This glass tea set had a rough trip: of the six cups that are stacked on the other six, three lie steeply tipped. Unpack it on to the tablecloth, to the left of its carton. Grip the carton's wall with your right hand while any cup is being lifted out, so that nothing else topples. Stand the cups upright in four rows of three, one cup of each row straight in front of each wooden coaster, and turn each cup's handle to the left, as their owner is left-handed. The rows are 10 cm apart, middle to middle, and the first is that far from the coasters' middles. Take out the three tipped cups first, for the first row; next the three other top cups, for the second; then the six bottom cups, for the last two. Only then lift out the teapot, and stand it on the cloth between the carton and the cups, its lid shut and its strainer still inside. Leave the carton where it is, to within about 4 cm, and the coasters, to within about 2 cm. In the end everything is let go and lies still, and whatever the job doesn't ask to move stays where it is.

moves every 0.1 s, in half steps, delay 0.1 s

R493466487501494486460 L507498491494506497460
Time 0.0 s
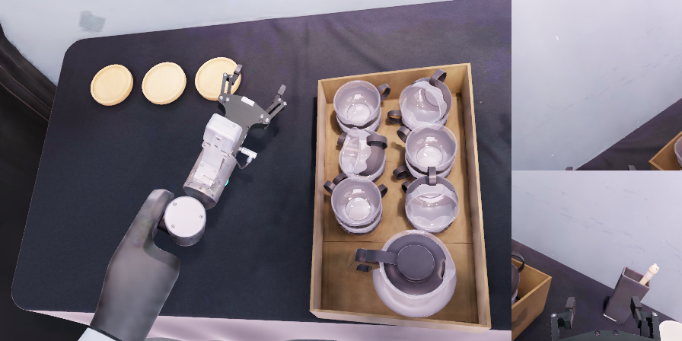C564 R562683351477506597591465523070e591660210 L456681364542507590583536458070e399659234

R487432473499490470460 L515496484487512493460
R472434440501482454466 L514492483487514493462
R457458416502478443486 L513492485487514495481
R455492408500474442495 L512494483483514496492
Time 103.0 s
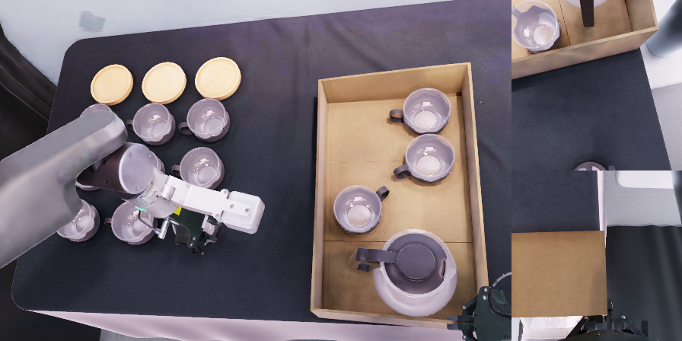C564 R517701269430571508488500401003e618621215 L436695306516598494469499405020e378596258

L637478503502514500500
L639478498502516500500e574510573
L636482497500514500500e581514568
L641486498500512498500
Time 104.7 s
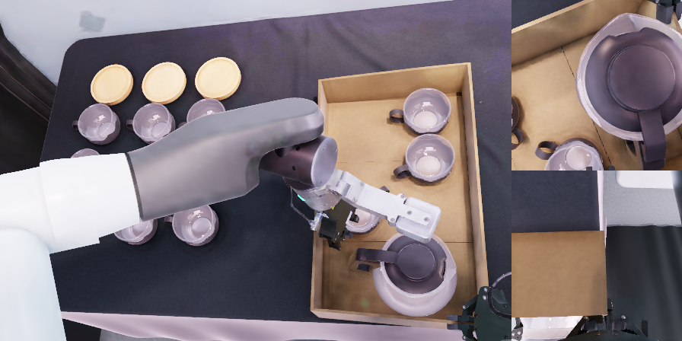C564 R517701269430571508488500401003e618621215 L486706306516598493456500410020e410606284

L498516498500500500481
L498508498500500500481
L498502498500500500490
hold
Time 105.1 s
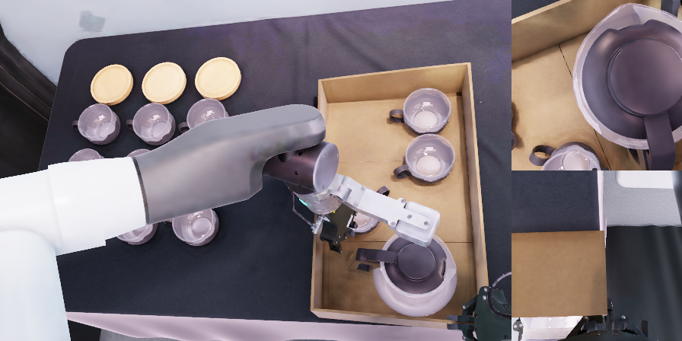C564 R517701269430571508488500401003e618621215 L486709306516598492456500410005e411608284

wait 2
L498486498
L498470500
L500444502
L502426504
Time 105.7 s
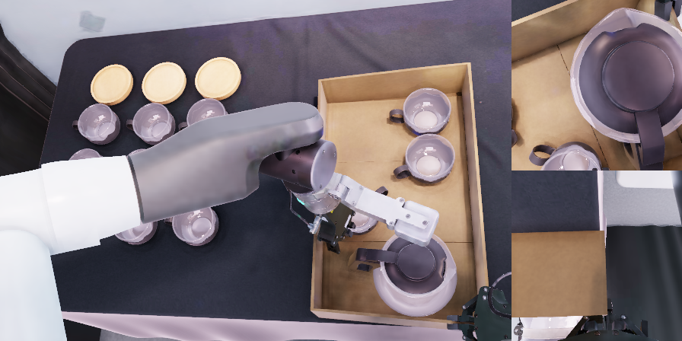C564 R517701269430571508488500401003e618621215 L485705305515598492456499410005e410606284

L500412504502482498497
L494410505502462500497
L496444504502474500497
L502478504502494498497e489502495
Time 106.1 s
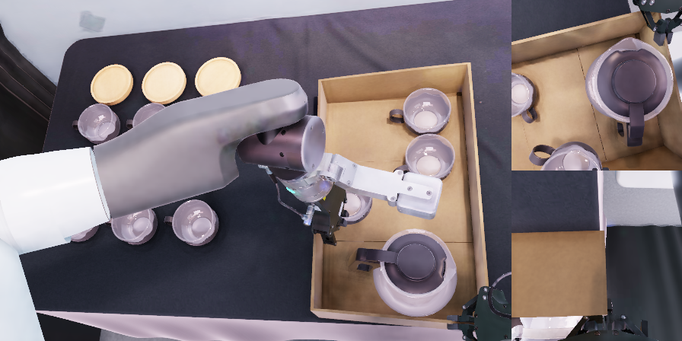C564 R517701269430571508488500401003e618621215 L484690305516599494470499404005e405600282

hold
hold
hold
hold
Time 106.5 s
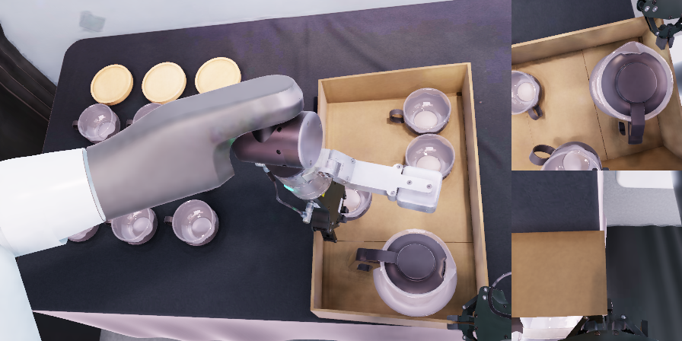C564 R517701269430571508488500401003e618621215 L484689306517598495472500404005e403600281

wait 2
L476476498500486500497
L454450499500472500497
L428460503502454500497
L414484501502440500497
L407506491500436498497
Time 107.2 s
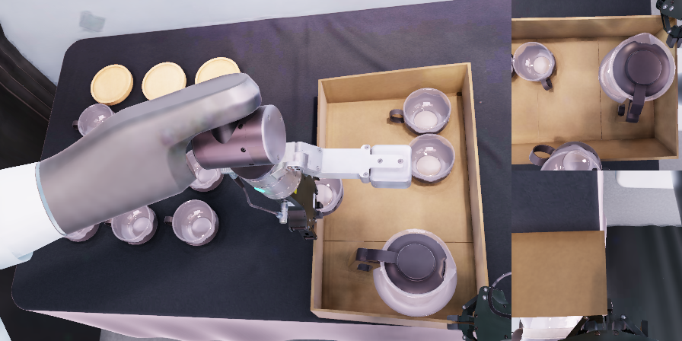C564 R517701269430571508488500401003e618621215 L474682306517599500497500400005e394599275

L411512491500438498497
L413516491498438498497e446470443
L403516498500436502497
L400514500500434504497
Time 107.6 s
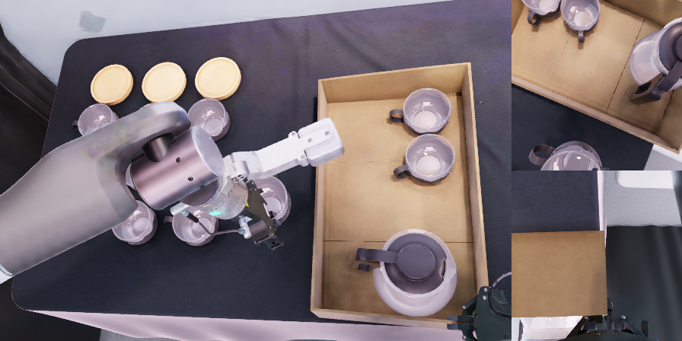C564 R517701269430571508488500401003e618621215 L457684304517598507539499408005e381602263

L403518492498436502497
L421514494500448500497
L431512495500456500497e475486452
L445510497500466500497e483484466
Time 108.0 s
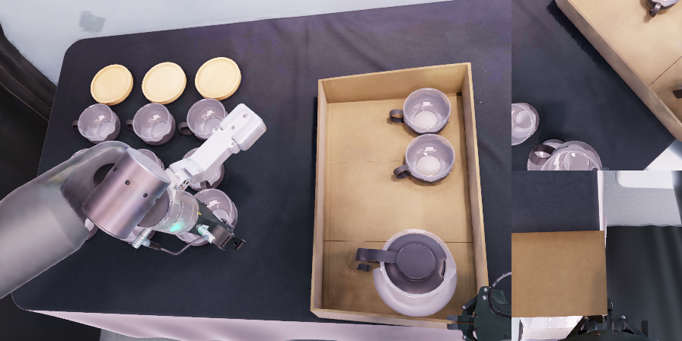C564 R517701269430571508488500401003e618621215 L440687304512598513573499432005e373602250

L452508499500472502497
L445508497500466500497
L429512495500456500497
L423514496500456502497
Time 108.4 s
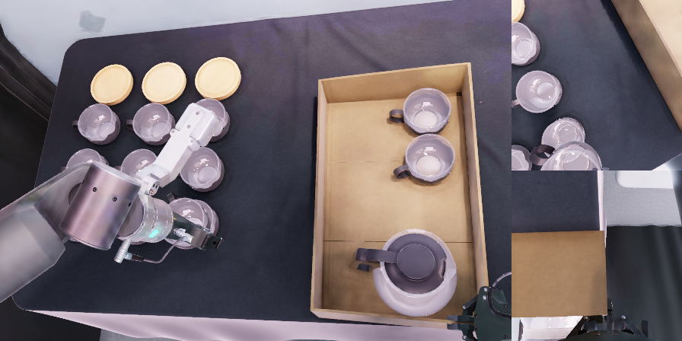C564 R517701269430571508488500401003e618621215 L429689303509598515588499452005e369600243

L429514493498460502497
L435512494498466500497
L437512496500468500497
L439512496500470500497
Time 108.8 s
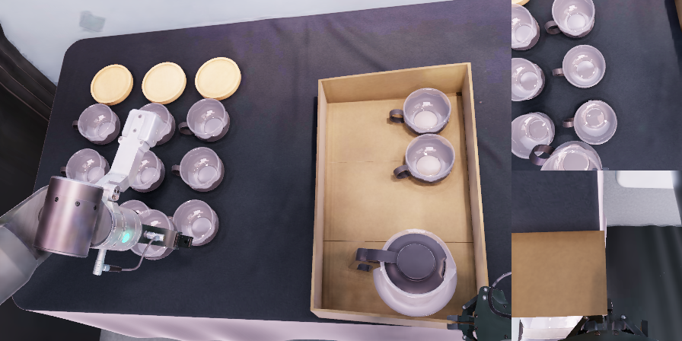C564 R517701269430571508488500401003e618621215 L416691303505598517597500477005e367600235

L439514494498470500497
L431514495498468502497
L425514493500468502497
L399520492500460500497
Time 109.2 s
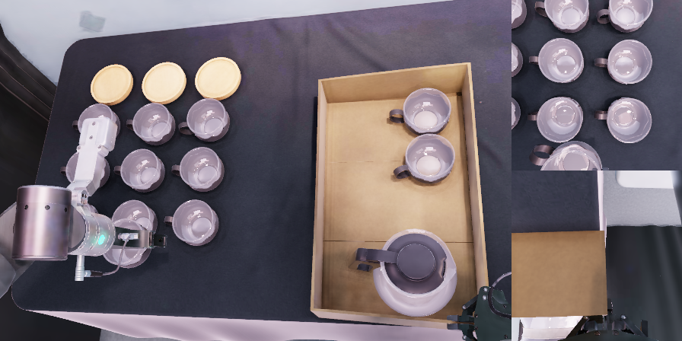C564 R517701269430571508488500401003e618621215 L403693302501598518600500498005e365600228

L374524488498452500497
L358530488498452502497
L360536488500458500497
L386548489498466500497
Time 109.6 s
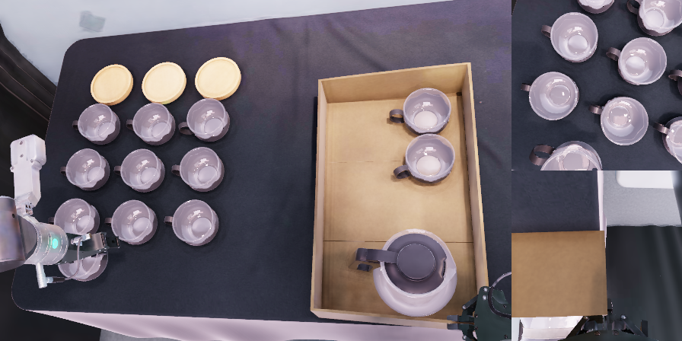C564 R517701269430571508488500401003e618621215 L380697301496598517596499528005e365600222

L412560489498474502497
L459556494498488502497
L483546492
L500532496
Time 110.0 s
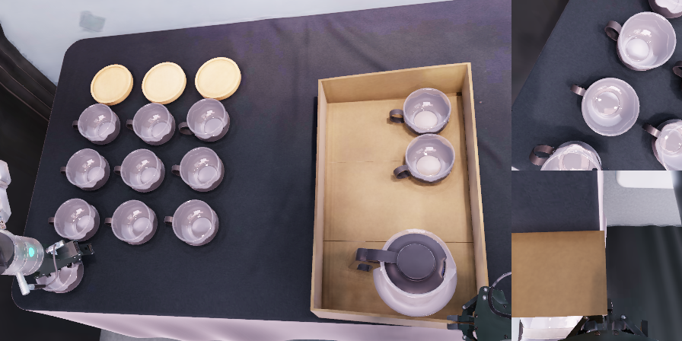C564 R517701269430571508488500401003e618621215 L365707300493598517591499542005e365600223

L498524496
L496514496
L496506498
L496502498
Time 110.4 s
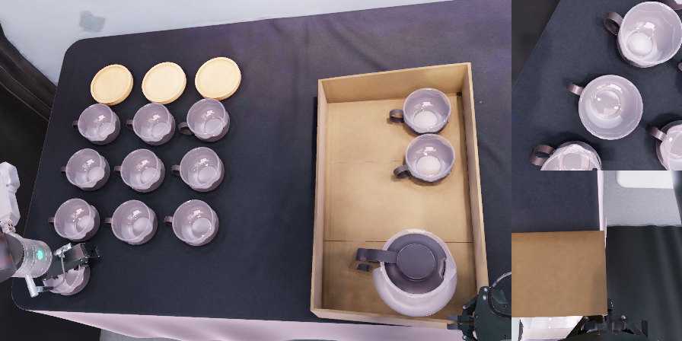C564 R517701269430571508488500401003e618621215 L366711300493598516591500542005e365600226

hold
hold
L498502498500500500517
L498502498500500500517
L498502498500500500513
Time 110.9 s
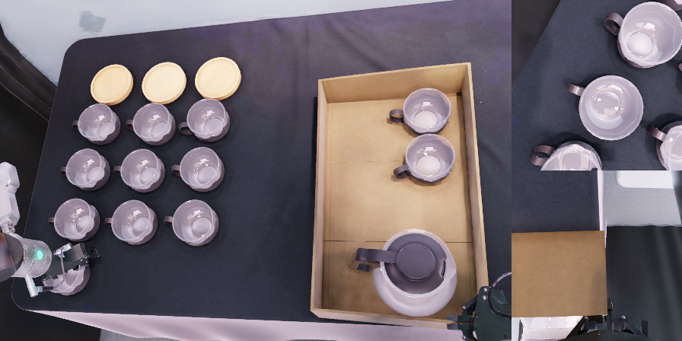C564 R517701269430571508488500401003e618621215 L365711300493598516591500542012e365600226

hold
hold
hold
hold
L500476498
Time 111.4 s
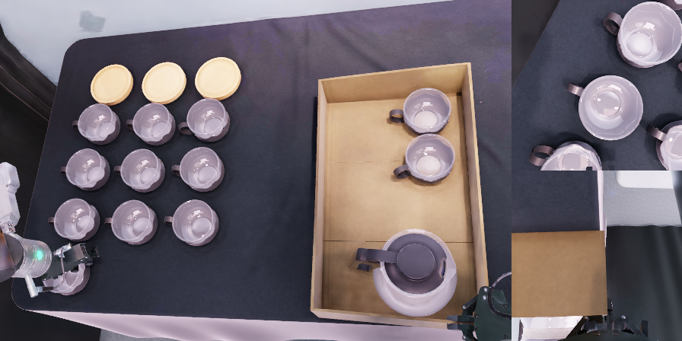C564 R517701269430571508488500401003e618621215 L365711300493598516591499541020e365600225

L500452496
L533434511502504498500
L562432520502508498500
L606450534504516496500
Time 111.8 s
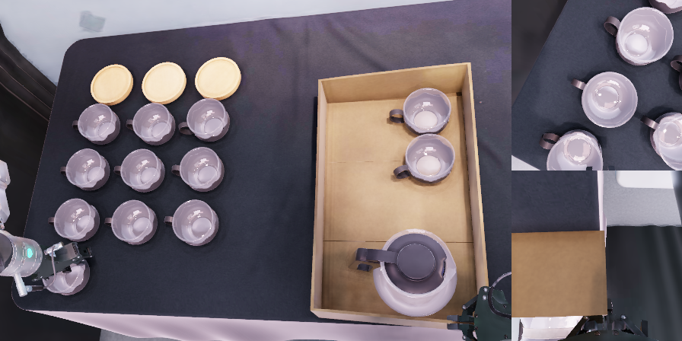C564 R517701269430571508488500401003e618621215 L368702298493599515591501541020e365600222

L627470540505518493500
L638482539503522494500
L636486539504522496500
L630486537504522496500
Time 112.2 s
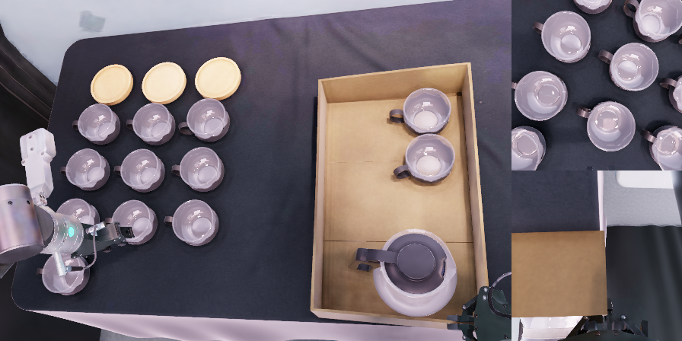C564 R517701269430571508488500401003e618621215 L392697305498599517595497530020e365600228

L624488532504522496500
L624486534504522496500
L630486533503524494500
L634486537505526493500e534524577
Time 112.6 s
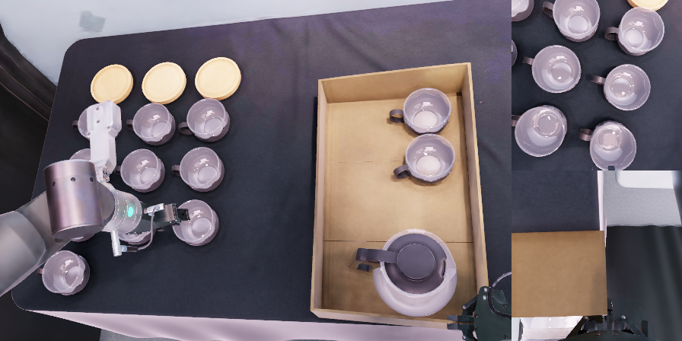C564 R517701269430571508488500401003e618621215 L416695311504598519598493516020e369601243

L636486535506526495500e540530578
L640490530503524494500
L638490533503524494500
L638488537506524495500
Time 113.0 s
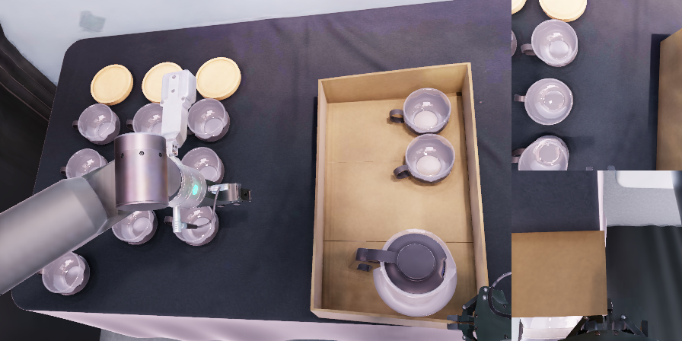C564 R517701269430571508488500401003e618621215 L443693318511597520599489499020e378605258

L638486537508524495500
L638484537508522495500e577538567
L636486537508522495500e582544560
L642490530505522493500
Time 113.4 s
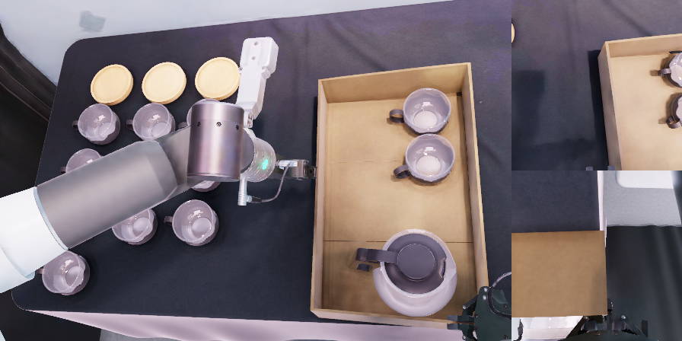C564 R517701269430571508488500401003e618621215 L470690326517596523598487482020e393609273

L640490530506520495500
L640490532506520495500
L640492534506518495500e612536535
L613512529506514497500e596548519
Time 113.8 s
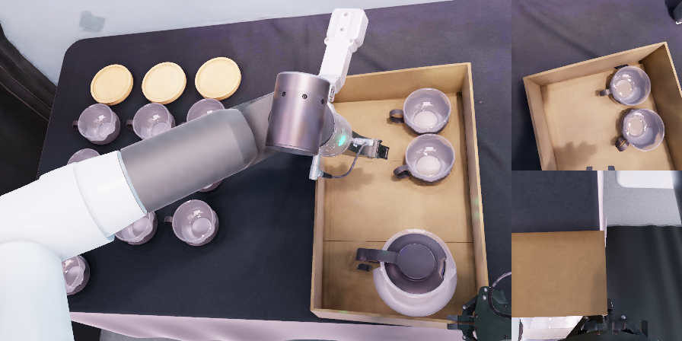C564 R517701269430571508488500401003e618621215 L496689333522594524594486468020e411614283

L590536515502510496500
L547528503
L516508498
hold
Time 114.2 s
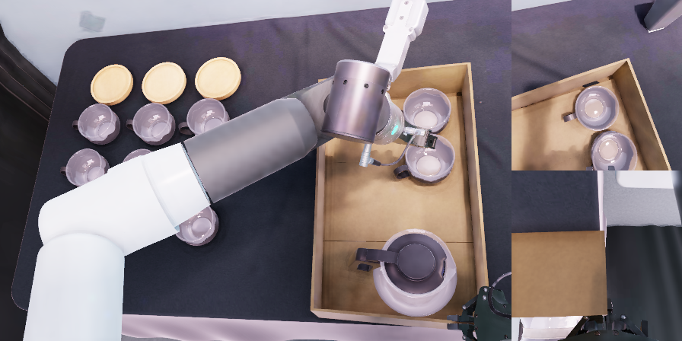C564 R517701269430571508488500401003e618621215 L511693336526593525591485462020e426621285

hold
L500534500492492517500
L498570500483486534500
L508570499485490530500
L506558499492494517500e571536485
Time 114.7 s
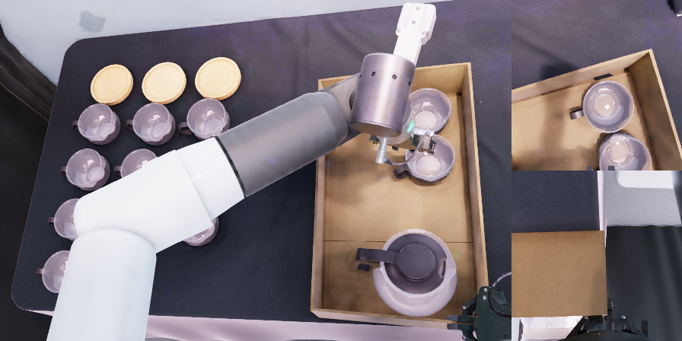C564 R517701269430571508488500401003e618621215 L510701336511598519595495468020e436622286

L500540502497496506500e535536485
L505530493
L506512497500500500481
L504502500500500500481
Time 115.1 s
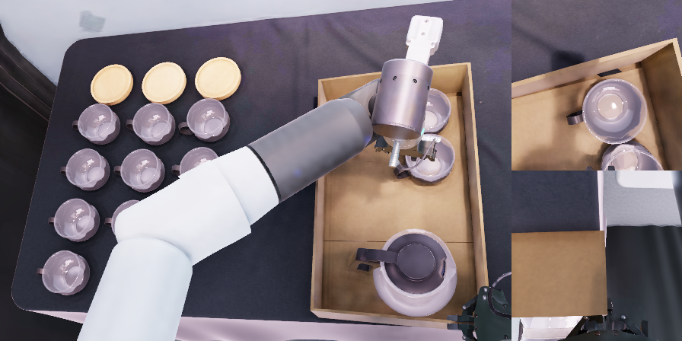C564 R517701269430571508488500401003e618621215 L510709336505598517596500471016e444627284

L504500498500500500490
L500500500
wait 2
L498476498
L494450499500502498498
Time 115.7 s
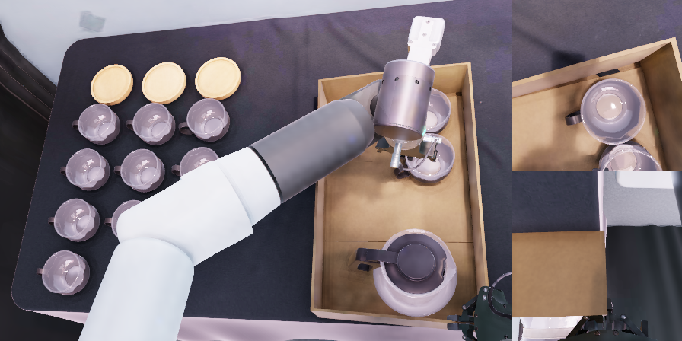C564 R517701269430571508488500401003e618621215 L510709336505599516596500471004e442626284

L464426498505508493498
L433414493509514493498e382482504
L398422486509516493498e356478490
L389430477507518491498
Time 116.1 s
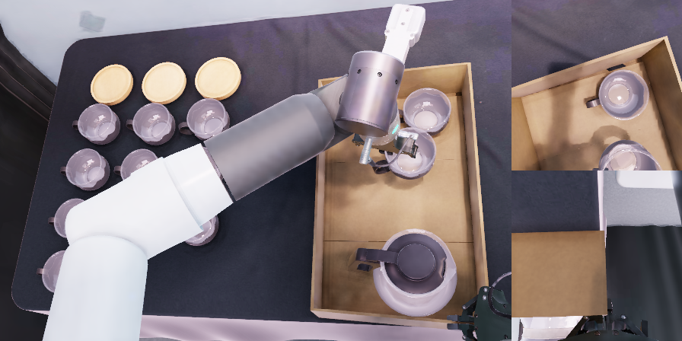C564 R517701269430571508488500401003e618621215 L501696334509598519593499464004e428623285

L426460487504510496498
L476484498
L506494497
L506496497
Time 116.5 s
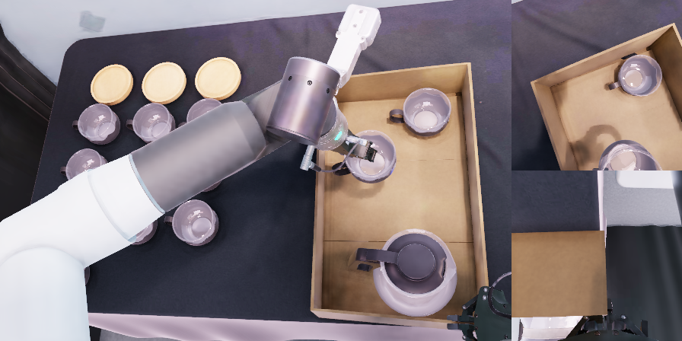C564 R517701269430571508488500401003e618621215 L488690332512597520591497459004e412620282

L506496499
L504496500
L504496500
L504496500
L502496500
L502496500
L502496500
L502496500
L502496502
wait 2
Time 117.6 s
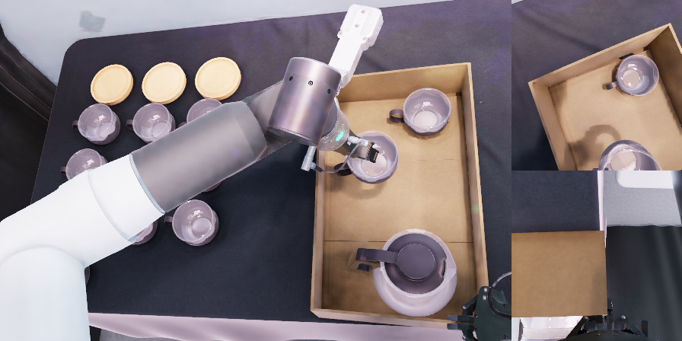C564 R517701269430571508488500401003e618621215 L489689332513597520591497459004e412620282

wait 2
L475474492
L450450485500502500498
L409464479502504500498
L382492469502506500498e394454448
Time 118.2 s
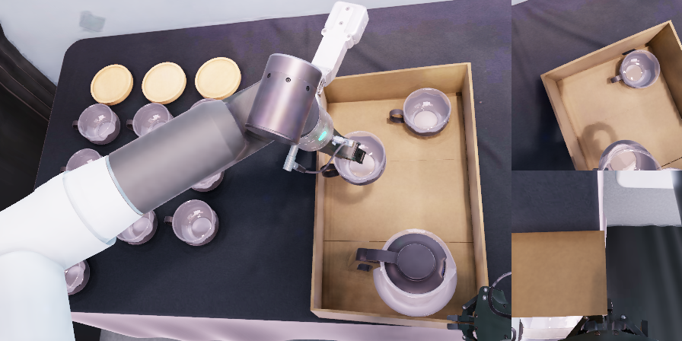C564 R517701269430571508488500401003e618621215 L483683329513597520590496457004e405617279

L365516459498506502498e391458432
L359522460499506506498
L365526457498508504498
L365530453496508502498
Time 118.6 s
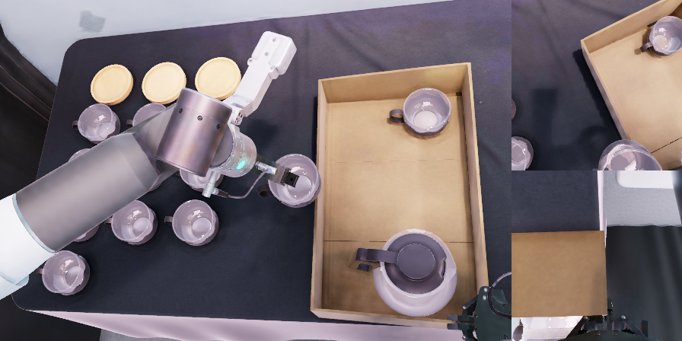C564 R517701269430571508488500401003e618621215 L457685323514597520588497452004e385611266

L371526456496508502498
L377524458496508502498
L394522462496508502498e456470424
L404520465496506502498e468466437
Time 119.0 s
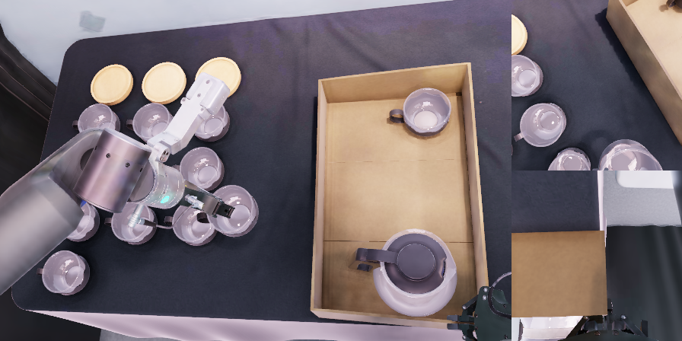C564 R517701269430571508488500401003e618621215 L432690315514598517584498445004e373609249

L417516470498508502498
L421514474498508502498
L433514474498506502498
L440514478498504502498
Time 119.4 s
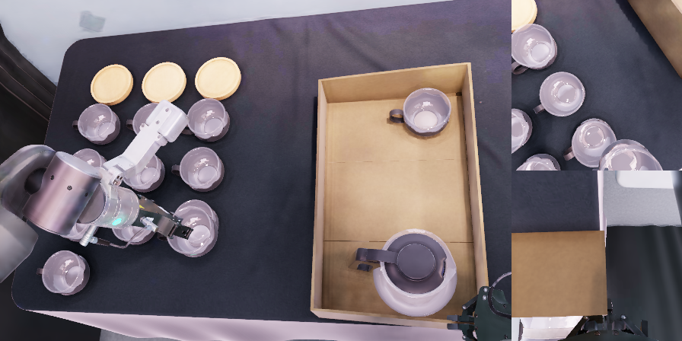C564 R517701269430571508488500401003e618621215 L416693310514598516580499440004e368604238

L448512481498504500498
L452510485498504500498
L454510484500504502498
L456510484500504502498
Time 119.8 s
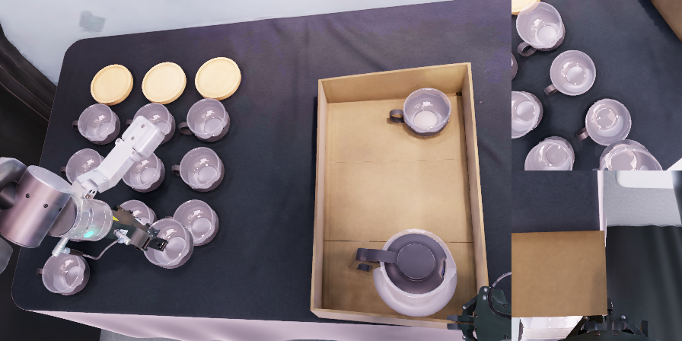C564 R517701269430571508488500401003e618621215 L406694307514598515577499437004e366602232

L452512483498504500498
L450514481498504500498
L427524473498506502498
L406532467496510504498
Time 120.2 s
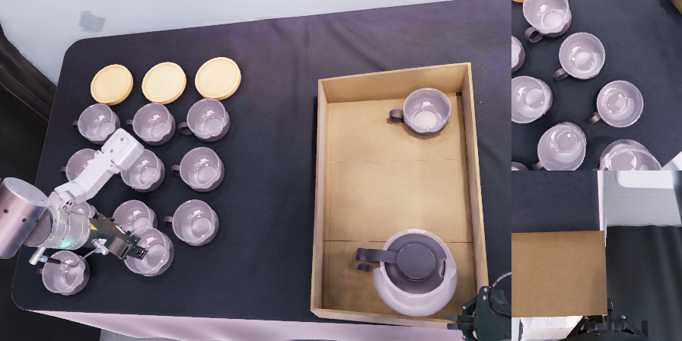C564 R517701269430571508488500401003e618621215 L397696304514598515574499433004e365600227

L410548467496508504498
L433560472496506502498
L466556479
L489546489
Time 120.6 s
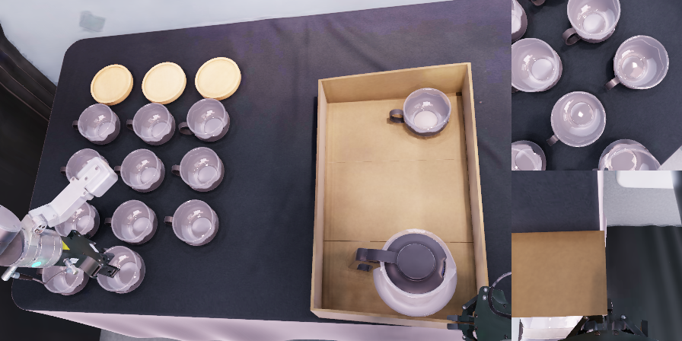C564 R517701269430571508488500401003e618621215 L382705300513598513570500429004e365599225

L501532494
L499524492
L499514494
L500508496
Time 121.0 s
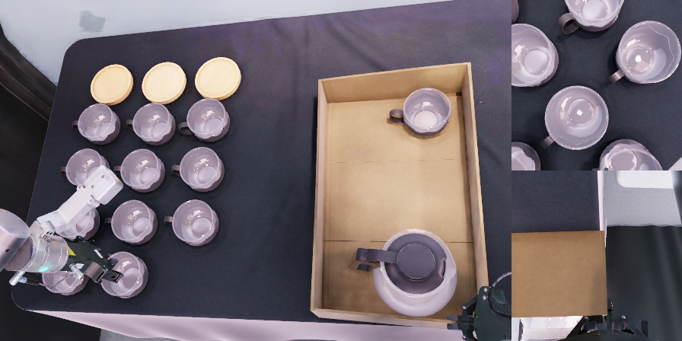C564 R517701269430571508488500401003e618621215 L381710299513598512570500429004e365601227

L500504496
L500504496
L500504496
L500504496
L500504496
L500504496
L500504496
hold
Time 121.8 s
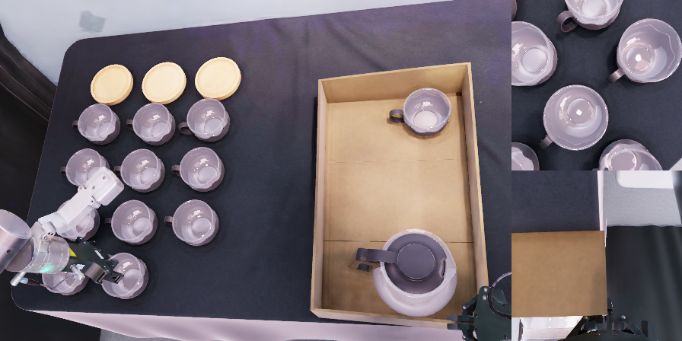C564 R517701269430571508488500401003e618621215 L381711299513598512570500429004e365601227

hold
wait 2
L500500500500500500518
L500500500500500500518
L500500500500500500514
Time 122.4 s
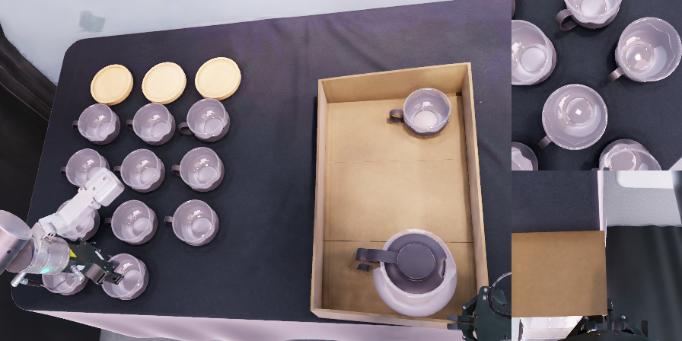C564 R517701269430571508488500401003e618621215 L381711299513598512570500429012e365601227

hold
hold
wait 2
L500474500
L498450498
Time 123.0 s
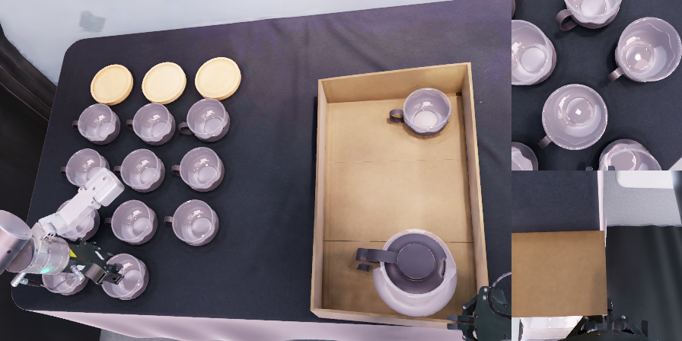C564 R517701269430571508488500401003e618621215 L381711298513599511570499429020e365600227

L527434513504502498500
L559432524504506496500
L598450537503510494500
L619468546505512493500
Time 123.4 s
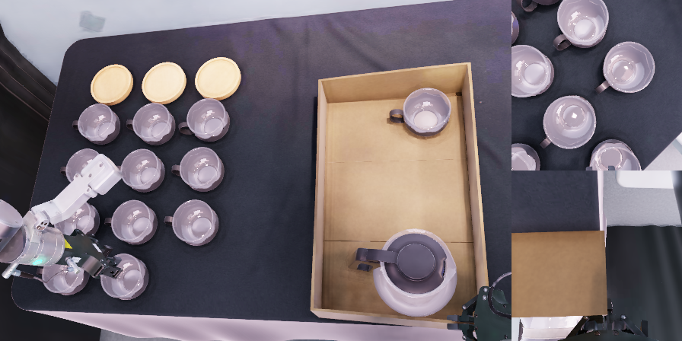C564 R517701269430571508488500401003e618621215 L388700300514598511569498428020e365599225

L623480542505514493500
L612484539505512493500
L604486538503512492500
L604486536503512492500
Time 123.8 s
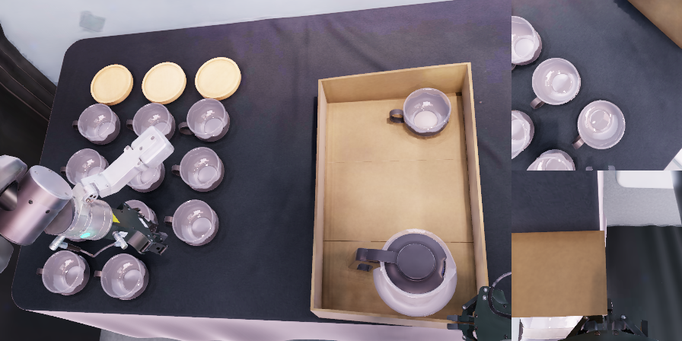C564 R517701269430571508488500401003e618621215 L411696308520597512563497422020e367603235

L611484541505512493500
L619484543505514493500
L631482545505516489500
L631484547505516489500
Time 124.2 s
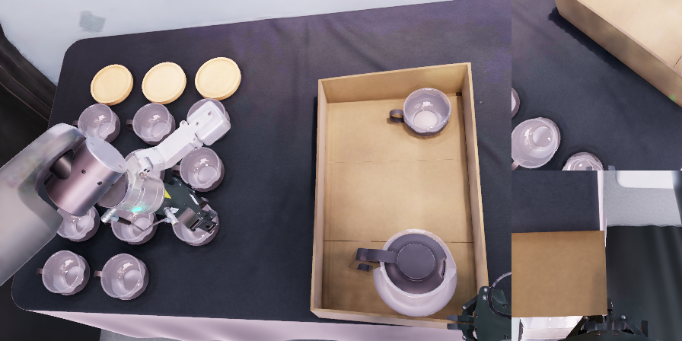C564 R517701269430571508488500401003e618621215 L434694315526596513556496417020e372607248

L631484547507516491500
L635482547507516491500
L635482547507514489500
L635482547507514489500
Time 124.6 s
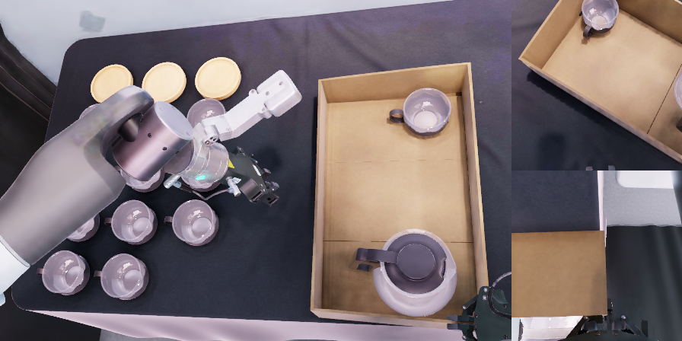C564 R517701269430571508488500401003e618621215 L460692324534593513546496411020e383613263

L635482547507514491500
L635480547507514491500
L635480547507514491500
L633482547507514491500
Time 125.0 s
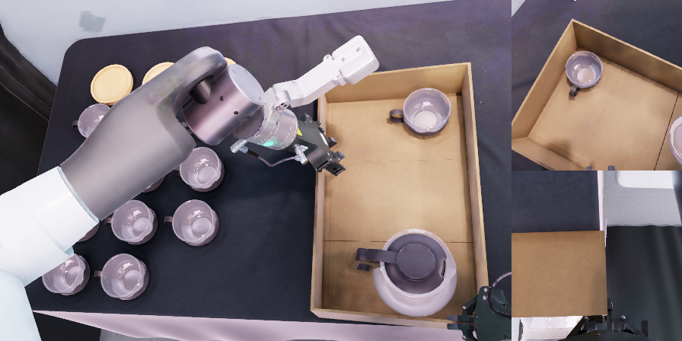C564 R517701269430571508488500401003e618621215 L487689334541590514537497407020e400616277

L633492545505512491500
L631500543505510493500
L602530532506508495500
L571552523504506498500
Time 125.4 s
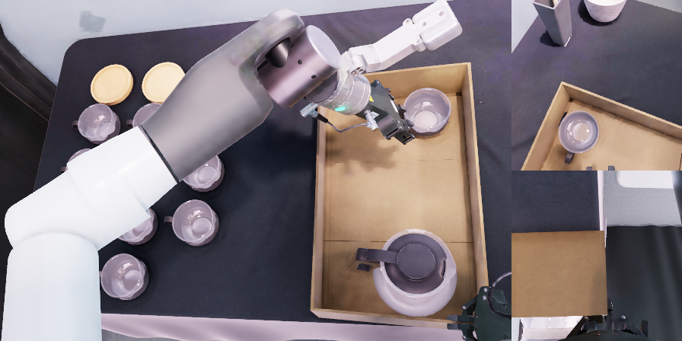C564 R517701269430571508488500401003e618621215 L513688343548587514530499404020e420617285

L527544509
L508518501
L500500500
hold
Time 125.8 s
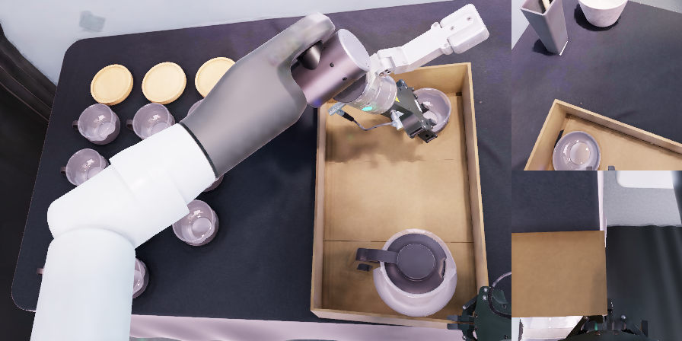C564 R517701269430571508488500401003e618621215 L519694345548587514528500404020e430619286

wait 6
L513526505
L527554509
L526556503
L518548500
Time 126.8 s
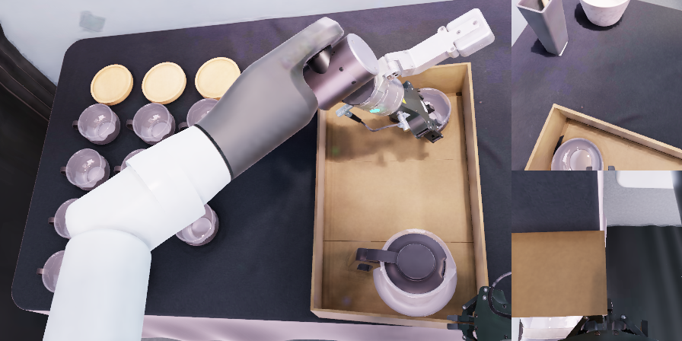C564 R517701269430571508488500401003e618621215 L522700346548586514528500404020e434621286

L512544503
L508540499
L506530497
L502514500500500500481
